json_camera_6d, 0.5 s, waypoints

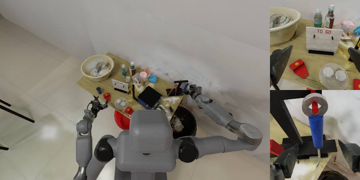R 492 -8 1301, -6 -30 95, 100 -9 4, 69. L -267 66 1144, 28 -64 72, 96 23 -17, 88. Camera 1292, -1 -51 -86
{"right": {"position": [0.492, -0.008, 1.301], "rotation": [-0.073, -0.951, -0.301, 0.995, -0.089, 0.037], "gripper": 0.069}, "left": {"position": [-0.267, 0.066, 1.144], "rotation": [0.055, -0.734, -0.677, 0.959, 0.227, -0.169], "gripper": 0.088}}

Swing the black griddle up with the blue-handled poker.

{"right": {"position": [0.491, -0.011, 1.314], "rotation": [-0.056, -0.952, -0.301, 0.997, -0.070, 0.036], "gripper": 0.042}, "left": {"position": [-0.267, 0.066, 1.144], "rotation": [0.055, -0.734, -0.677, 0.959, 0.227, -0.169], "gripper": 0.088}}
